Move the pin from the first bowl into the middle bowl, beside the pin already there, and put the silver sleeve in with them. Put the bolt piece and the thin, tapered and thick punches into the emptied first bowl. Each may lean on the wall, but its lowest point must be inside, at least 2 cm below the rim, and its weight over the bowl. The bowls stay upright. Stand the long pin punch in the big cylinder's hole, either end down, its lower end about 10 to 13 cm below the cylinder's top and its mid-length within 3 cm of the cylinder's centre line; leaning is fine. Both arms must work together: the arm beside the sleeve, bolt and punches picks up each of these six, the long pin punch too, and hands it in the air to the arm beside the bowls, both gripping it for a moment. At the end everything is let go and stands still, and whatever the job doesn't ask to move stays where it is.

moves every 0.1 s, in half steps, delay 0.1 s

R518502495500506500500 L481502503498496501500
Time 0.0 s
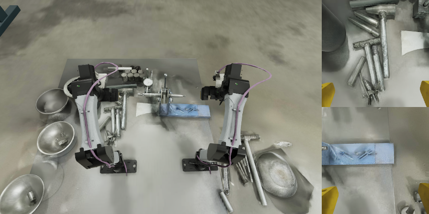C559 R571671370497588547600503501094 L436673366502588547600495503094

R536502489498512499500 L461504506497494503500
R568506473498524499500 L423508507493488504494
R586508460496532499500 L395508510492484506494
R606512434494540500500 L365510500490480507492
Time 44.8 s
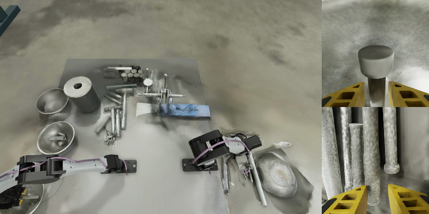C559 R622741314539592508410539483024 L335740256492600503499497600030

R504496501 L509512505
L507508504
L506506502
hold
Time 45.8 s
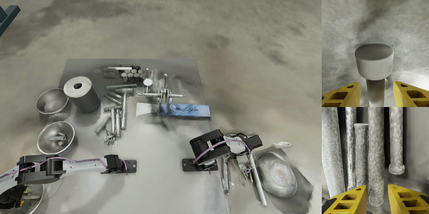C559 R624742314539592508410540483024 L336742256493600503499497600035

R508510502
R506510502
R506514502
R504516501
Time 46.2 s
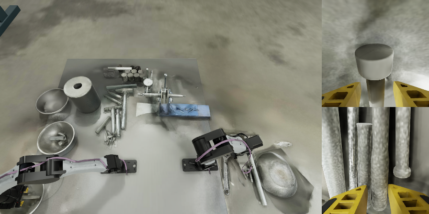C559 R625742314539592508410540483024 L336742256493600503499497600035

R502514499
R499516498
R497516497499500502477
R497514497499500502477
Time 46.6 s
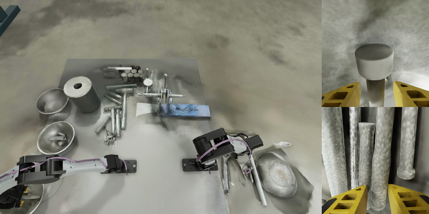C559 R626743315540591508410541483020 L336742256493600503499497600035

R497514497499500502482
R497514497499500502482
R497514497499500502482
R495514496
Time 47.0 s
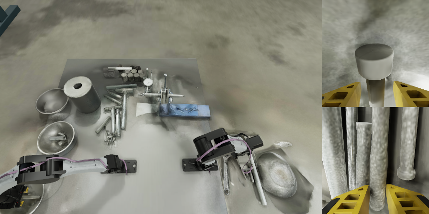C559 R626743315540591508410541484019 L336742256493600503499497600035

R495504496
R493494496
R491484495
R489476495
R493476496
R501480498
R501488498
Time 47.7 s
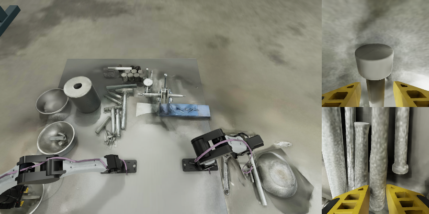C559 R624741314538592508410539483019 L336742256493600503499497600035

R501492498
R504492499
R506490500
R506490500
